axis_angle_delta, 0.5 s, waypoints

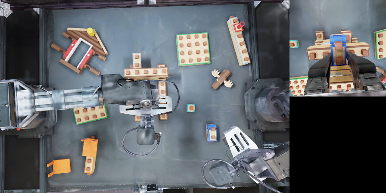R -127 -252 190, -1 0 -100, -87 -50 1, 57. L -4 15 147, -21 1 -98, -1 100 1, 31. Camera -8 15 856, 7 1 -100, -3 -100 -1

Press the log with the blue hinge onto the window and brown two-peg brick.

right position: 0.0 0.0 0.0; rotation: 0.35 -0.90 -0.25 0.1; gripper: 5.8
left position: 0.1 -0.2 -0.7; rotation: -0.97 -0.23 0.09 0.1; gripper: 0.0
